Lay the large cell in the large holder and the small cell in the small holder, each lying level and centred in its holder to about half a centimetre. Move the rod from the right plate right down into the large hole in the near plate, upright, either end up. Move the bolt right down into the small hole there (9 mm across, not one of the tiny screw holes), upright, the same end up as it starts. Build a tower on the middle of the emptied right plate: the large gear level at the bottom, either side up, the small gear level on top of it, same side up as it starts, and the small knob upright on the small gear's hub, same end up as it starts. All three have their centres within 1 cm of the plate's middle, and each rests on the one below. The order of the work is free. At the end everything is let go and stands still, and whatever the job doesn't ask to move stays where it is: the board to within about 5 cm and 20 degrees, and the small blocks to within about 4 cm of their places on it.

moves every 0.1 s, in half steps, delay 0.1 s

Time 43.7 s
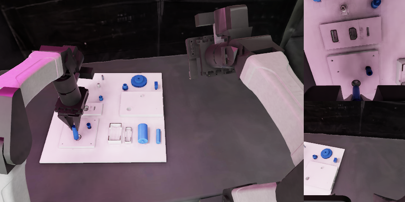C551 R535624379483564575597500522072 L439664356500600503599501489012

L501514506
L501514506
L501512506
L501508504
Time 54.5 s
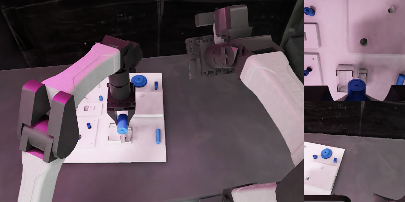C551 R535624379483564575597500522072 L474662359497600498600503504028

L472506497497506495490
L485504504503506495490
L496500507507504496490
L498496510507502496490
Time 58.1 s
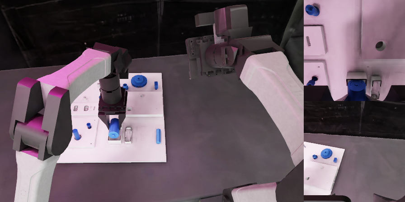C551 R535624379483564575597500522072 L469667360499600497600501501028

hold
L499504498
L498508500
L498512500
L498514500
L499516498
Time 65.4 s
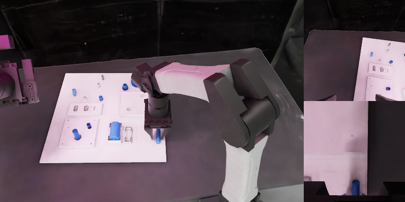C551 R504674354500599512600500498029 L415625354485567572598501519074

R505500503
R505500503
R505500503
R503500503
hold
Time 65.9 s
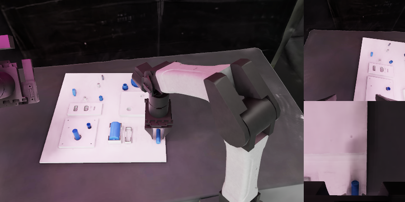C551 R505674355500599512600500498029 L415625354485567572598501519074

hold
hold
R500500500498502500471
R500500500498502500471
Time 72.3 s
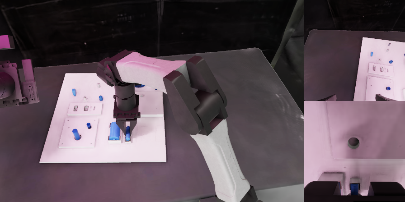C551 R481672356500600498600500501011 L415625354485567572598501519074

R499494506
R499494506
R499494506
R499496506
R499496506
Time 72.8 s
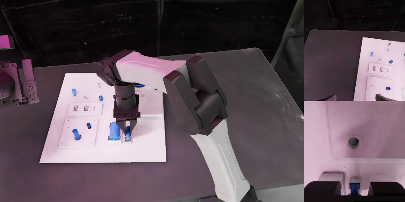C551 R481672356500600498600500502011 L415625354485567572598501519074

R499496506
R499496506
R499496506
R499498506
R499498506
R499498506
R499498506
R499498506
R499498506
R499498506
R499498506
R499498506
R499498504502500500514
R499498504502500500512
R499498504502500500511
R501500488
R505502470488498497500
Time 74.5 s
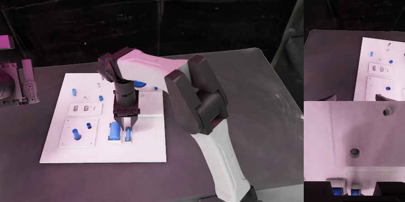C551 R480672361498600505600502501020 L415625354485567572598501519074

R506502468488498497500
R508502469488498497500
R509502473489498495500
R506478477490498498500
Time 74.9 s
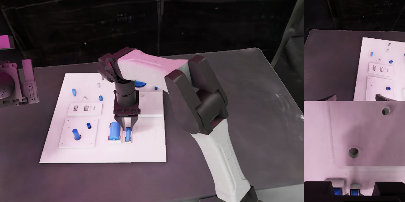C551 R481672360499600503600501501020 L415625354485567572598501519074

R502454484494498499500
R498444493
R492442500
R497450530511492505500
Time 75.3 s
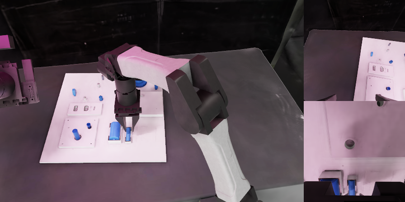C551 R482667358501600499600499501020 L415625354485567572598501519074

R504456559519486505500
R511470599529478507527
R518484628537472509527
R527500661546466507515
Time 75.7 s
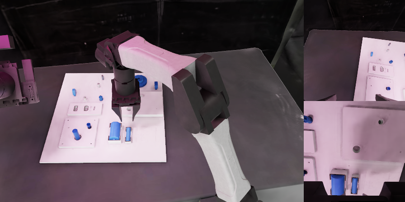C551 R481660364496600507600504509041 L415625354485567572598501519074

R526512681551462508500
R518516690553458509500
R513520692555456509500
R510528673550460506500
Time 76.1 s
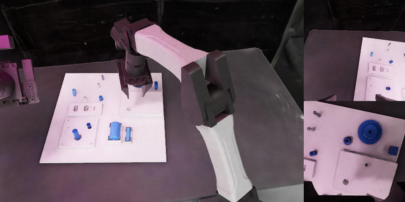C551 R487659391486595529596506528047 L415625354485567572598501519074

R506534656546464507500
R499536623538470505500
R492536601532476506500
R490536574521482505500
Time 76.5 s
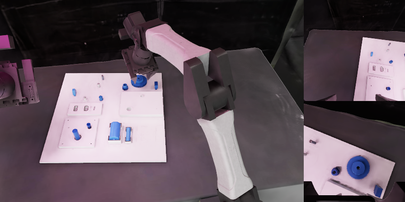C551 R490661408479588543591502541047 L415625354485567572598501519074

R491542553514488503500
R496548534506492501500
R499548522
R500542516
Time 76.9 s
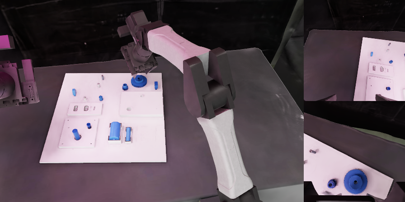C551 R489663414474584548588500548047 L415625354485567572598501519074

R500538516
R503536515
R503538515
R503538513
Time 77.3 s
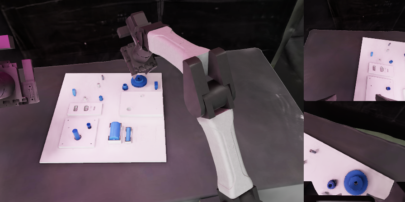C551 R488663414473584548588500548047 L415625354485567572598501519074

R503534511
R503520505
R501504502
R500494502
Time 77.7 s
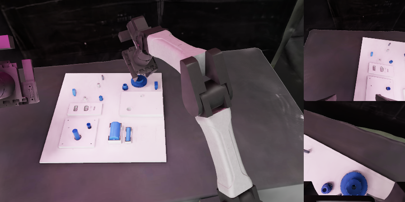C551 R489668416474585547588500548047 L415625354485567572598501519074

R498494501
R498494500
R500494498
R500494498
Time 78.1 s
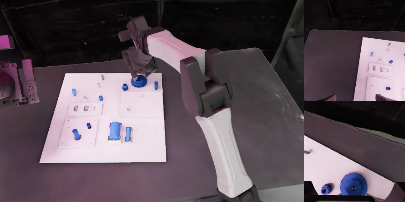C551 R489668416474584547588500548047 L415625354485567572598501519074

R500496498
R500494500
R500494500
R500494500
R500494500
R500494500
R500496500
R500494500
R500494500
R500496500
R500494500
R500496500
R497502503
R494508507
R491512510
R489514512500502500500
R489524512
R492538508
R494550507494502499500
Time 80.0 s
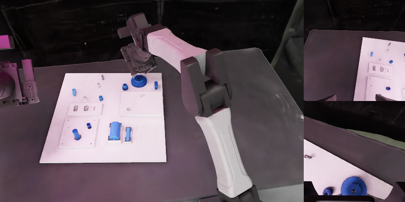C551 R488666418473582550588500548047 L415625354485567572598501519074

R497548505494502499500
R495538505
R493528504
R493524504
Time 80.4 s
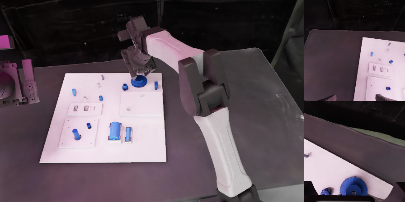C551 R488669418474584548588500548047 L415625354485567572598501519074

R493524504
R493524504
R495524505
R497518505
R497506505
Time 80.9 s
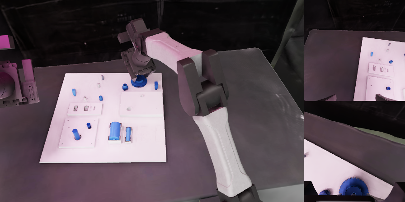C551 R488672418474584547588501547047 L415625354485567572598501519074

R497496505
R497496503
hold
hold
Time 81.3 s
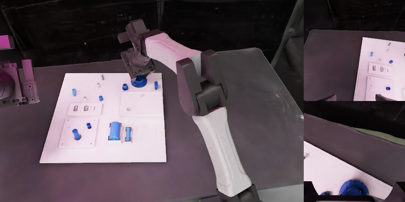C551 R487672419474584548588501547047 L415625354485567572598501519074

hold
R500500498500500498460
R502500499500500498460
R502500499500500498466
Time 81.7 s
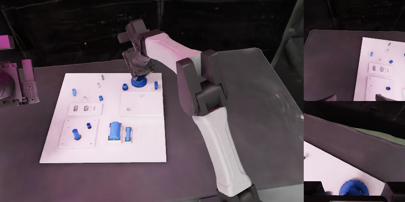C551 R487672419474584548588501547032 L415625354485567572598501519074

R502500499498500500471
R502500499498500500471
R502500499498500500471
R500476498
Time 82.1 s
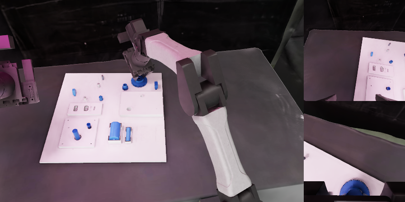C551 R487672419474584548588501547030 L415625354485567572598501519074

R501450496
R501442496
R504446493
R512464458495496497490
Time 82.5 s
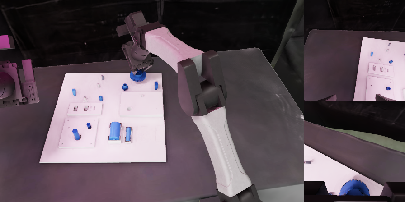C551 R486664421472582550588501547030 L415625354485567572598501519074

R516476424493494494490
R522484394493492494490
R508462391502488500490
R494448406513486507490
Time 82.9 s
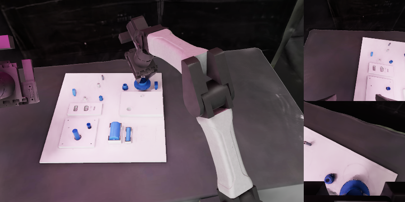C551 R491667408476588541588501548030 L415625354485567572598501519074

R487450419518486511490
R488464439518488511490
R491478453515490508490
R492482473513494507490
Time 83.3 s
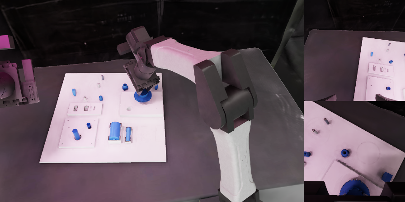C551 R491665393473587541585501553030 L415625354485567572598501519074

R492484484511494505490
R491478494511496507490
R492474498511496507490
R492472498511496507490
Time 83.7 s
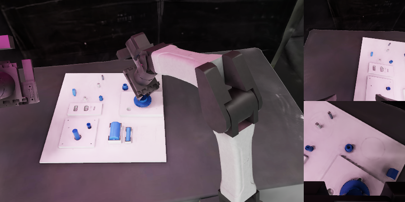C551 R491667391472586542584501554030 L415625354485567572598501519074

R495470497509498504490
R495472497509498504490
R495472495507498504490
R495474497507496504490
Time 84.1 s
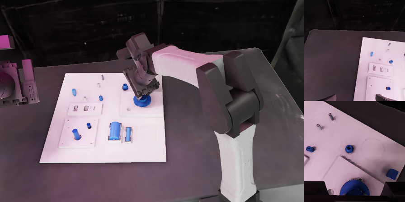C551 R491666390471585543584501554030 L415625354485567572598501519074

R496484499
hold
R503508497
R503510497
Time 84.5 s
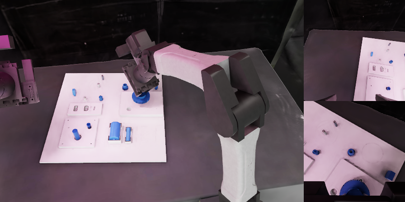C551 R490662391469583546583501555030 L415625354485567572598501519074

R500506498
R500504498
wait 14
R502512500
R502520500496502499490
R502524500
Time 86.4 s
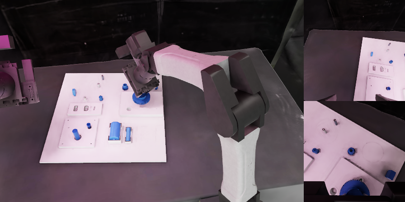C551 R490663390469583545583501556029 L415625354485567572598501519074

R502528500
R501528502
R499526504
R496522509
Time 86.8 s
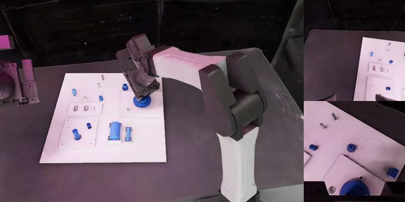C551 R491666389470585543583501556029 L415625354485567572598501519074

R496520509
R495514511
R496510509
R496506509
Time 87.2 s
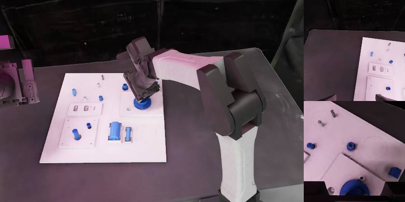C551 R491668389470585543583501556029 L415625354485567572598501519074

R496506509
R498506508
R498506508
R499506506
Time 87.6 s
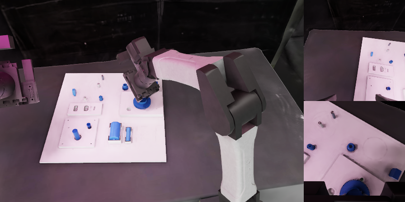C551 R491668390470585544583501556029 L415625354485567572598501519074

R499506506
R501502504
hold
hold
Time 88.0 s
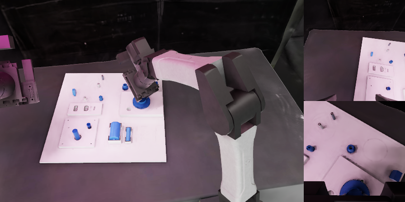C551 R490668390469584545583501556029 L415625354485567572598501519074

hold
R502502499500500500519
R500502498500500498519
R500502498500500498518
hold
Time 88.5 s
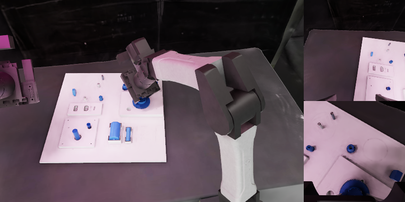C551 R490669390469584545583501556049 L415625354485567572598501519074

hold
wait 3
R502472500
R502448500
R500436500
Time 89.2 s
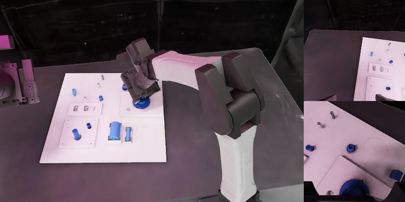C551 R490669390470584544583501555046 L415625354485567572598501519074

R499428504
R486432517
R476436529500498500500
R460460546500498500485
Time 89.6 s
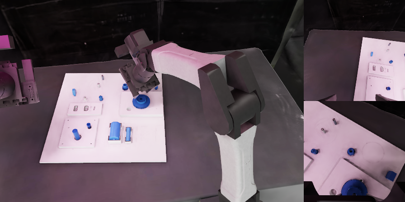C551 R489661392470584545583501555046 L415625354485567572598501519074

R455500551495498497485
R460538540489496493493
R461552534488496491508
R468542523489496493500
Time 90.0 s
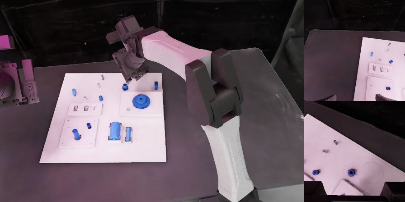C551 R481661403469584545583501556032 L415625354485567572598501519074

R470526522495496497500
R478512513
R484506508
R487502501
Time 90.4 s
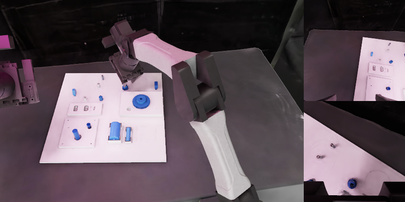C551 R478667407471586543583501556031 L415625354485567572598501519074

R490500498
R490496498
R490494498
R490494498
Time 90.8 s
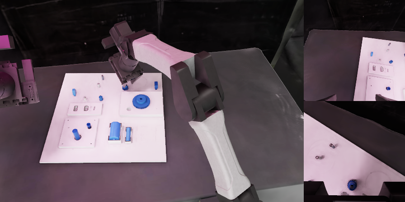C551 R477668408471586542583501556031 L415625354485567572598501519074

R490494498
R492494498
R497496497
hold
R502502499
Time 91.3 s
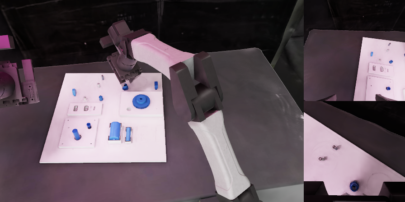C551 R476667408470585543582501557031 L415625354485567572598501519074

hold
hold
hold
hold
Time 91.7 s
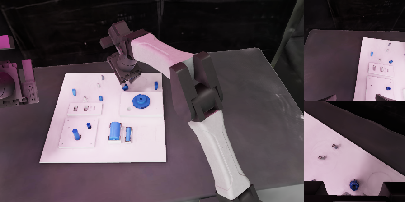C551 R476668407470586542582501557031 L415625354485567572598501519074

hold
R499508506
R496514509
R493518511
R493516513
R493512513
R492508515
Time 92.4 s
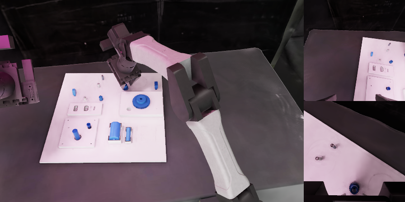C551 R476671408471587541582501557031 L415625354485567572598501519074

R492508515
R490506514
R493502513
R493498513
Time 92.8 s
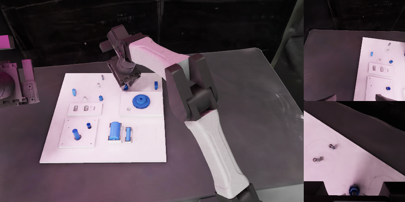C551 R476673408472587540582501557031 L415625354485567572598501519074

R493494513
R493494513
R493496511
R496498509
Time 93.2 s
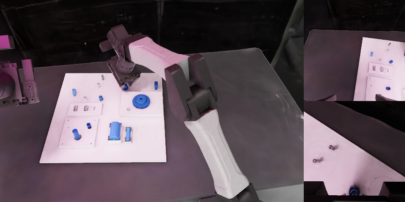C551 R475673409471587541582501557031 L415625354485567572598501519074

R496498507
R499500504
hold
hold
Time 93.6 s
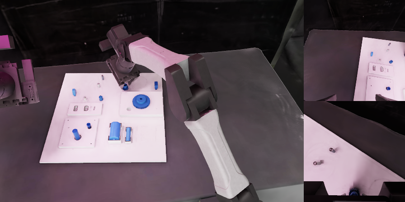C551 R474672410470586542582501557031 L415625354485567572598501519074

hold
hold
R503502497
hold
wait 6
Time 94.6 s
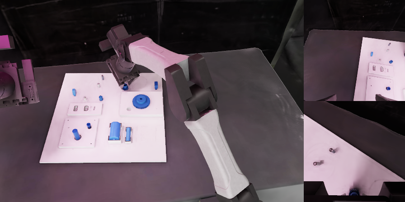C551 R474673410470586542582500557031 L415625354485567572598501519074

hold
hold
hold
R500496500500500500469
R500496500500500500469
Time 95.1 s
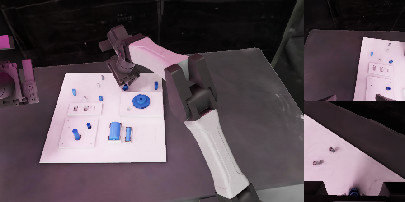C551 R475673410470586542582500557024 L415625354485567572598501519074

R500498500500500500483
R500498500500500500484
R500498500500500500484
R500498500500500500484
R500458500
R500420500
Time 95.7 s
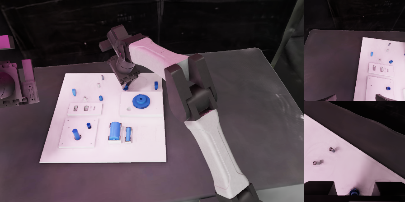C551 R475673410471586542582501557017 L415625354485567572598501519074

R514404483
R532416460500502500490
R559444426493502494490
R567442418495504497490
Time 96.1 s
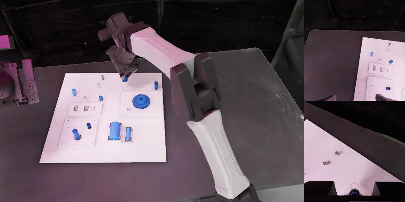C551 R478661405471586542582501557017 L415625354485567572598501519074

R562452424
R555466435505504503490
R541484458509504506490
R530496478509504506490
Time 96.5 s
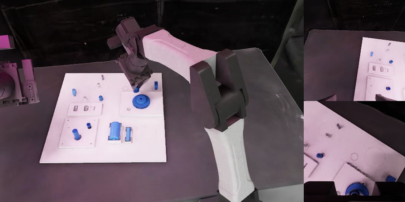C551 R487658392473588538582501557017 L415625354485567572598501519074

R515496496511504507490
R508492502510504509490
R500484510512504509490
R497478514512502509490
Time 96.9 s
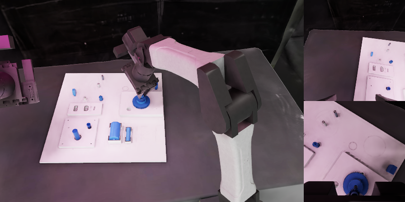C551 R491662388474589538583501556017 L415625354485567572598501519074

R496476516511502507490
R497476514509502506490
R500476510509502506490
R500476510507502506490
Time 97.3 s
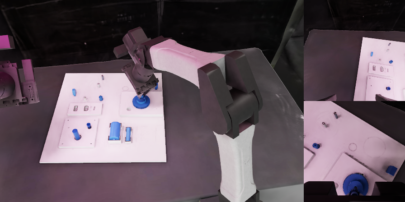C551 R491662388473588539583501556017 L415625354485567572598501519074

R500476510507502506490
R498478508507502506490
R497484505505502503490
R497492503
